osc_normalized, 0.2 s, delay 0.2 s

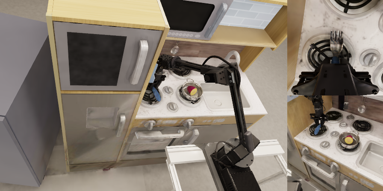R 375 181 49, -2 0 -100, 28 -96 0, 18. Camera -188 505 767, 56 -29 -78, -19 -96 22

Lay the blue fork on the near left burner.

[-0.001, 0.011, -0.028, 0.000, 0.000, 0.000, 1.00]
